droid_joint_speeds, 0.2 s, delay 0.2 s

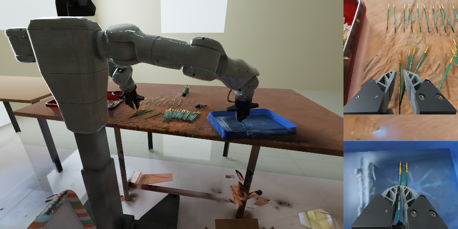R joints -160 -21 145 -71 36 29 43, 229 -705 29, 35 -13 -93, 10 -98 18, 4. L joints -5 -95 29 -111 -157 -33 73, 290 -97 35, 45 -2 -89, -3 -100 0, 15. Camera -618 -468 416, 90 14 -40, 16 -99 0

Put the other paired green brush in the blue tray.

[-0.01, -0.01, 0.02, -0.01, -0.02, 0.01, 0.01, 1.00, 0.00, 0.00, 0.00, 0.00, 0.00, 0.00, 0.00, 0.82]
